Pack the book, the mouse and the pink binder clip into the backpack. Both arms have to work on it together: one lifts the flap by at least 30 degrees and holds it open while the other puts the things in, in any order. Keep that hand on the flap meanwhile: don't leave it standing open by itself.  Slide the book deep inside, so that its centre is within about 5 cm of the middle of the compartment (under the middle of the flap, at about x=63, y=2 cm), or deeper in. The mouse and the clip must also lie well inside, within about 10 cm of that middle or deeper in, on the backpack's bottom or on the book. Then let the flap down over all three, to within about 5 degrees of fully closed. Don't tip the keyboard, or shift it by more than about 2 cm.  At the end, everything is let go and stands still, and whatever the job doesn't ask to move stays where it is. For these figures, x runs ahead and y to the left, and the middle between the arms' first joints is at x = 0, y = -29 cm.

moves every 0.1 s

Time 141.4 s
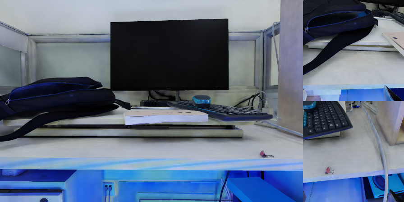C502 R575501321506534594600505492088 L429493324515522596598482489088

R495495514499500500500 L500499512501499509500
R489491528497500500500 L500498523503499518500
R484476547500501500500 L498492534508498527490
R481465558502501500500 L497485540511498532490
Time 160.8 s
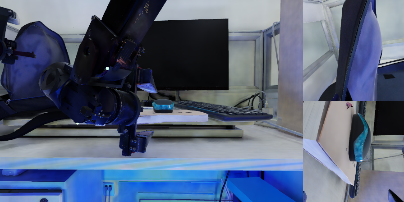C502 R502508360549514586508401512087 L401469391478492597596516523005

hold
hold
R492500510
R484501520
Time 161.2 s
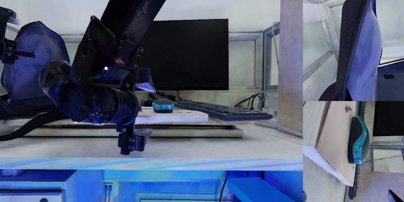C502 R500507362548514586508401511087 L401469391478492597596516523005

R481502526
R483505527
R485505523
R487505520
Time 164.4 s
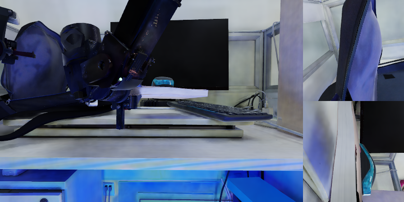C502 R494496372540508592502400508017 L401469391478492597596516523005

R486444506508479497490
R476463510506473498490
R468477512504469499490
R462488513503467500490
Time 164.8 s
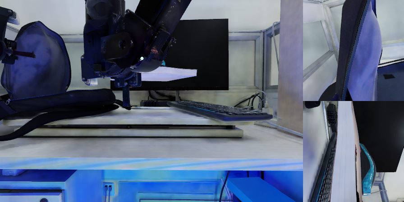C502 R491483376515503599497400503017 L401469391478492597596516523005

R460490512503466500490
R461489511503467501490
R462486510503467502490
R462484509504467503490
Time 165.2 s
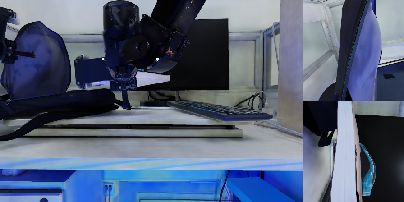C502 R481486381481508598492400506017 L401469391478492597596516523005

R462482508505467504490
R461479507505468505490
R460477506506468505490
R461480505506467505490
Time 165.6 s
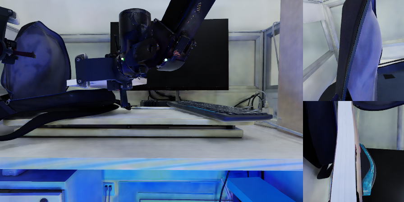C502 R472486385451510587492401506017 L401469391478492597596516523005

R462481504506467504490
R463480503506467504490
R463478501507467505490
R463476500507466505490
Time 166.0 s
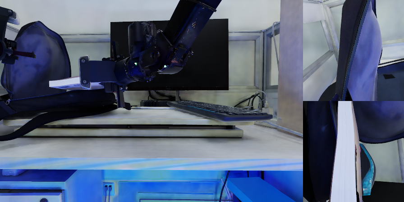C502 R463487390426512566491401507017 L401469391478492597596516523005

R464477499507466504490
R466484500503472502490
R467491501500477500490
R472496501497484498490
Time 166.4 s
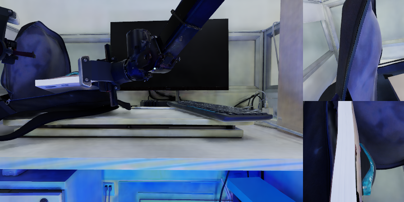C502 R454487395413514547489401510017 L401469391478492597596516523005

R478498499497489498490
R481496499497492499490
R481494499498492500490
R484496495498492500490
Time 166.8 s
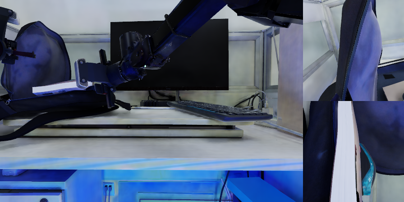C502 R450491399413525543482404519017 L401469391478492597596516523005

R487498491499492500490
R489498489499493500490
R489500489500493500490
R489500490501493501490
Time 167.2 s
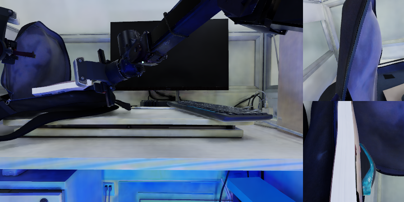C502 R449492399414530542479405523017 L401469391478492597596516523005

R490499490501492502490
R490500490502492502514
R490501490502493502500
R490501490502493502509
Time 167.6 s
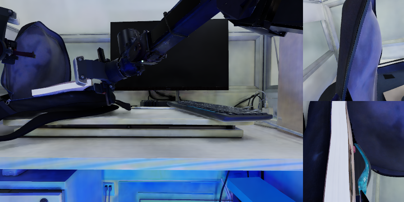C502 R449491399414529541479405522029 L401469391478492597596516523005

R491505489500493501500
R491505489500493501500
R491505489500493501500
R491506489500493501500
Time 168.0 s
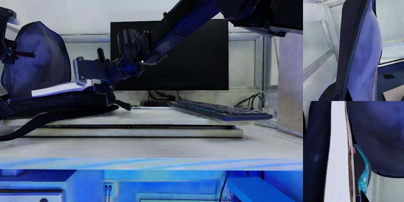C502 R448491399413528540479405521028 L401469391478492597596516523005

R492504490500494501507
R495503494500496501507
R499501498500498501505
hold
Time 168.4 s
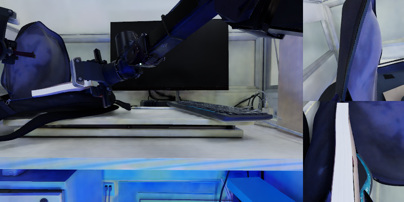C502 R446492396411527536479404520035 L401469391478492597596516523005

hold
hold
R509498494
R517495486
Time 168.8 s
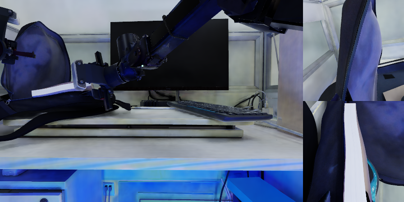C502 R449494395411529536478405522035 L401469391478492597596516523005

R522485483
R523482483
R523483484
R522484483
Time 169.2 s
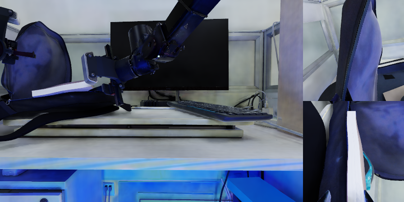C502 R457490388411529536478405522036 L401469392478492597596516523005

R512487490493506508500
R503489496483512515500
R495494499468521526484
R491495498457526534484
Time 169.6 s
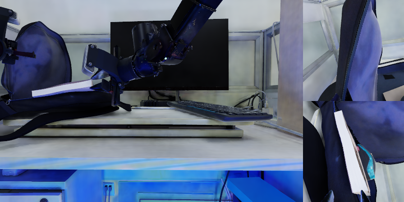C502 R459490386413522545503413549025 L401469392478492597596516523005

R488493498452530539470
R488493498450531540478
R489495498452530539491
R490497498454529537500
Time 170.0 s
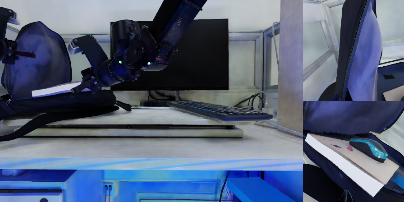C502 R453490384426518564557466575000 L401469392478492597596516523005

R493497500466523528500
R496499501476516519500
R500501502487509509500
R502502502494505504500
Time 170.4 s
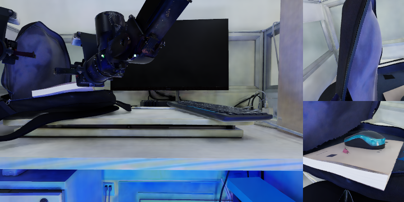C502 R451490383433521572573499568000 L401469392478492597596516523005

R501502501498502501500
hold
hold
R504500509
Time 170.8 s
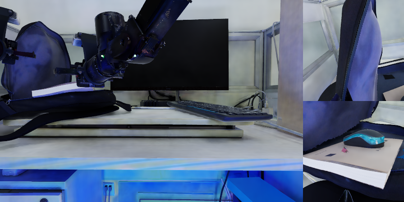C502 R451490384434521572574500568000 L401469392478492597596516523005

R507501517
R507502521
R505502521
R499502514
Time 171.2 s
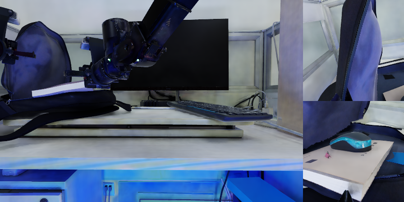C502 R454490391435521573575500566000 L401469392478492597596516523005

R494502509
R493504508
R495506508
R497508509
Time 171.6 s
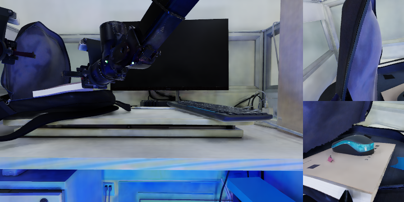C502 R451490394434520572574501568000 L401469391477493597596516524005

R497509510
R497511510 L502499501
R498513510 L503498501
R499513510 L503498501
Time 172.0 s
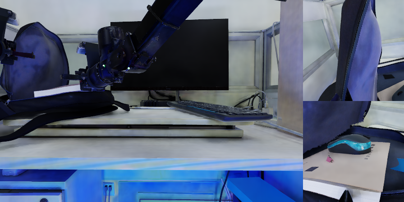C502 R449492397434520572574501568000 L400469391476493597596516524005

R498511509 L503499501
R498510510 L503498501
R497510510 L503498501
R497509510 L503499501
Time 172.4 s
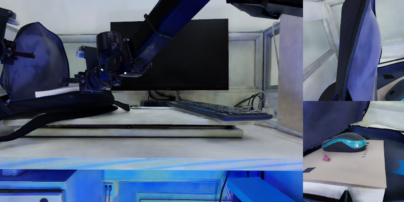C502 R447493401434519573574501567000 L400469391477493597596516524005

R497509509 L503499501
R495509508 L503499501
R494510507 L502499500
R495511508498499497500 L502499500
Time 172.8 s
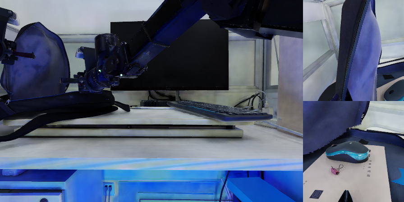C502 R445493404434518573574501567000 L401469392477493597596516523005

R496511508498499497500
R499509505498500497500
R502506502497500497500
R503506501498500497500
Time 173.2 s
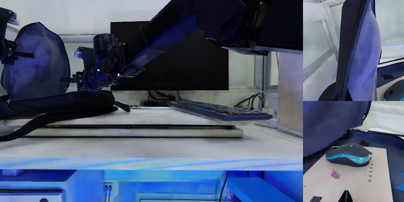C502 R444493406434519573574501567000 L401469392478493597596516523005

R502507501498500498500
R502506501
R502506501
R502506501
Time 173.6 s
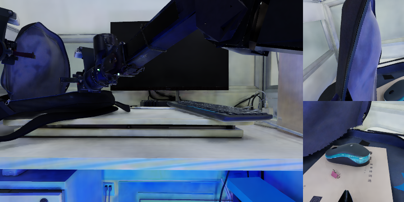C502 R444493406434519573574501567000 L401469392478493597596516523005

R502506501
R502506501
R502506501
R502505501
R501505500
R501505500
R501505500
R500504500
R500504500
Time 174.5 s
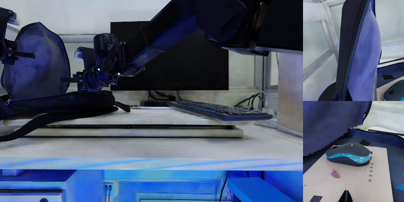C502 R444493406434520572574501568000 L401469392478493597596516523005

R500504500
R500504500
R500503500
R500503500
R500503500
R500503500
R500503499
R500503499
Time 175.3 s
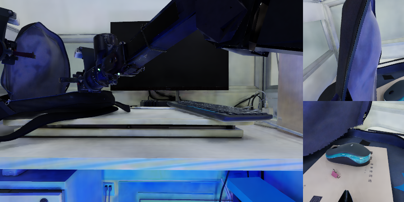C502 R444493406434520572574500568000 L401469392478493597596516523005

R500503500
R501503500
R500503499
R509497490
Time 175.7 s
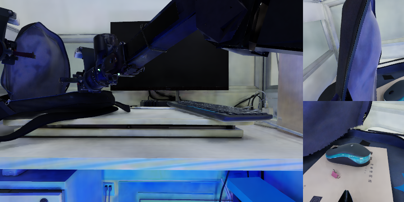C502 R444493405433520572573500568000 L401469392478493597596516523005

R518491481
R528484475500501499514 L504500501500499505496
R532476474501502501509 L509500501499499510496
R540470476502505502526 L513501501499498515496
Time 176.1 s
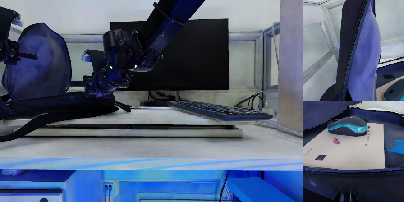C502 R456499394437533570574500567013 L403469392478492597595522523005

R543453479507506506520 L514502502499498517496
R544441480510506508534 L516504502499498519496
R543444480509506508524 L517504502499498521496
R544451480508507507535 L518507503498497523496
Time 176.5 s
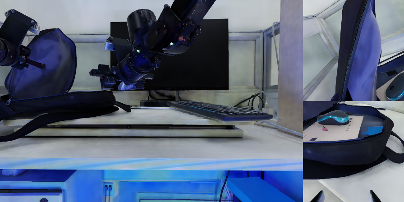C502 R473493385442534574578500562049 L409470392479488597588540524005

R544453480507507506524 L518508503498497524496
R538455483508506506527 L518511503498497525496
R532457486508505506516 L518512503498497525496
R516463494508502506509 L517515503498496526496
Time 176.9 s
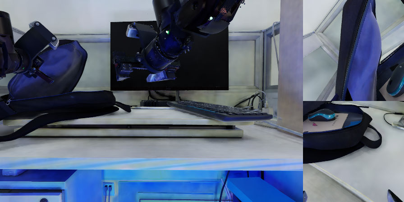C502 R490488376448535578583499555086 L417474393481483597570566525005

R503467501508501507500 L516516503498496526496
R497471503507500506500 L513517503498496525496
R496470503508500506500 L512518503497496525496
R495470503508500506500 L510519503497496524496
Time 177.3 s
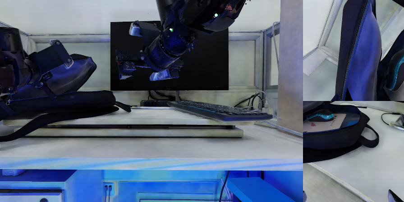C502 R491487376449535579584499555087 L423479393484480597551582525005

R495470503508500506500 L508519503498495523496
R496475503506500505500 L505519503498495521496
R497483502504500504500 L504518503498496520496
R499492501 L502517502498496517496
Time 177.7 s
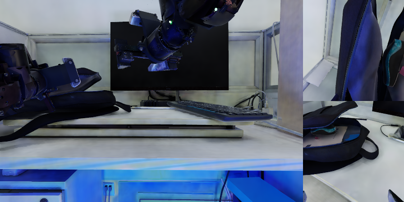C502 R490480377447527580584500555087 L427485394488477597526593525005

R499497500 L500516502498496516496
L498511502498496510496
L496507502498496505496
L495505501498496503539
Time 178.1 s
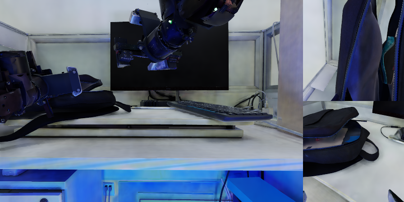C502 R490480377447526581584500555087 L428488394490476597517595525005

L495504501498497502539
L492504501498496502529
L488505501498494502509
L484505501498492501500
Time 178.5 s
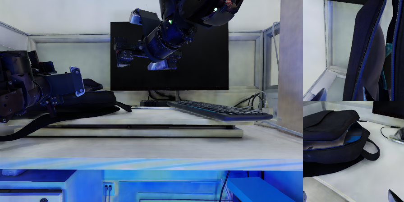C502 R490480377447526581584500555087 L431487395494476597516596525043

L485505501498493500500
L490505501498495500500
L494503500499497500500
L498502500
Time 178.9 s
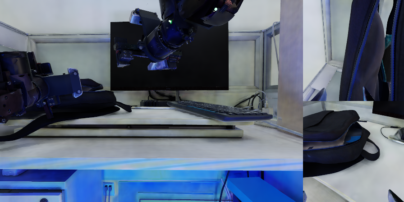C502 R490480377447526581584500555087 L428488395490477597514596524043

L498501500
hold
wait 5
L500503489496499500500
L501505478491499500500
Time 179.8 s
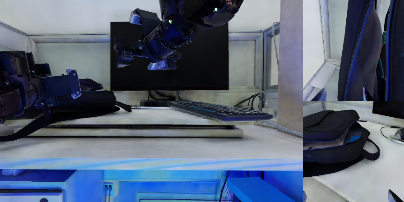C502 R490480377447526581584500555087 L427490392487481597514597520043

L505504472489501500500
L510500472490503500500
L511497471488503499508
L509493470487502499508
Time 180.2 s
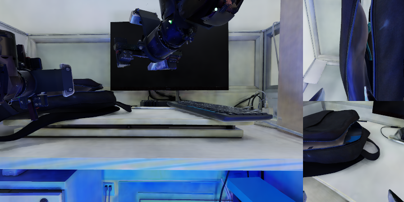C502 R490480377447526581584500555087 L428490381486497599513599505048

L508489472487502498514
L508490474486503497510
L507495485491503498506
L506502494495503498500
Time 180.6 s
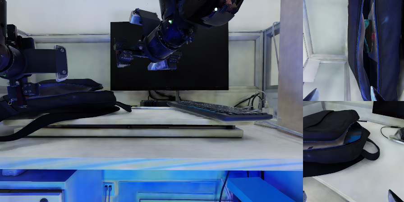C502 R490480377447526581584500555087 L428486373486510599514599492060

L506504499498502499500
L506499500
L506497500501502498500
L505497500501503498500
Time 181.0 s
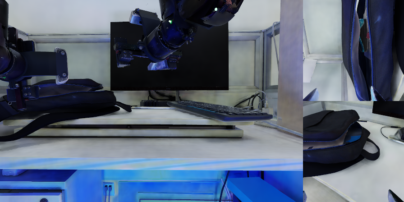C502 R490480377447526581584500555087 L429487373486511598515598491060

L505497500
L504498500
hold
hold
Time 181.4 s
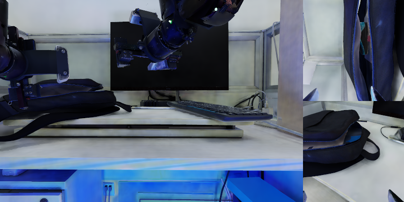C502 R490480377447526581584500555087 L430487373488511599516598491060

hold
hold
hold
hold
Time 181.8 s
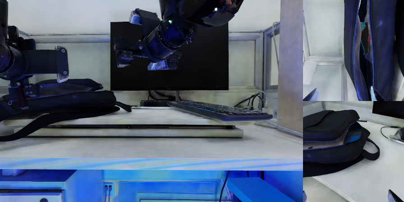C502 R490480377447526581584500555087 L430487373488511599516598491060

hold
hold
hold
hold
